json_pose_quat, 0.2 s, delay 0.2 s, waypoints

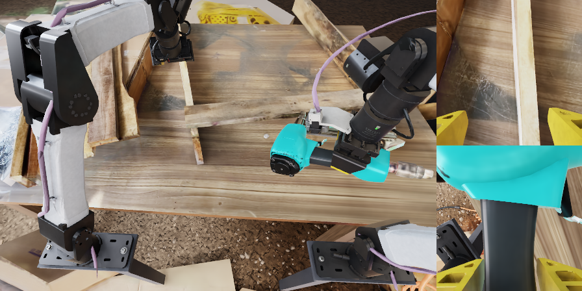R 171 -246 173, -2 12 -99, 90 -42 -7, 41. L 516 162 180, 58 14 -80, 22 -97 -1, 64. Camera -91 -9 565, 59 4 -81, 4 -100 -2
{"right": {"position": [0.171, -0.246, 0.173], "rotation": [0.056, -0.843, -0.534, -0.022], "gripper": 0.041}, "left": {"position": [0.516, 0.162, 0.180], "rotation": [0.041, -0.943, -0.105, -0.312], "gripper": 0.064}}

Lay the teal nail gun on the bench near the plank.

{"right": {"position": [0.159, -0.186, 0.193], "rotation": [0.053, -0.768, -0.632, -0.086], "gripper": 0.000}, "left": {"position": [0.515, 0.163, 0.180], "rotation": [0.040, -0.944, -0.100, -0.313], "gripper": 0.065}}
